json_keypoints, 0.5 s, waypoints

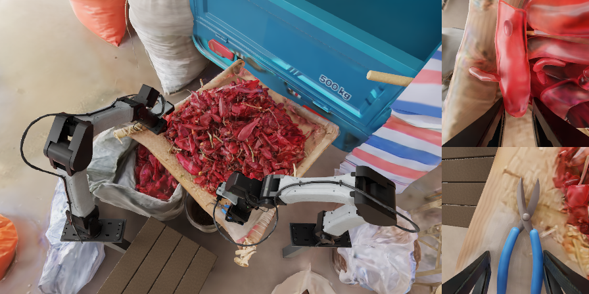R 59 -80 537, -6 42 -90, 90 -38 -23, 56. L 410 207 530, 32 -24 -92, -61 -80 0, 32. Camera -193 -25 1428, 50 -1 -87, 2 -100 3
{"right": {"points": [66.0, -130.9, 645.6, 25.3, -65.9, 545.8, 93.0, -94.5, 528.2]}, "left": {"points": [372.6, 235.5, 640.8, 394.8, 186.7, 530.4, 426.0, 227.7, 530.6]}}

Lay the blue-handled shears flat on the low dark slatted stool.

{"right": {"points": [66.2, -133.9, 639.4, 30.0, -74.6, 536.3, 88.6, -98.9, 522.2]}, "left": {"points": [374.3, 237.1, 643.1, 400.2, 192.0, 533.0, 425.5, 225.1, 533.2]}}
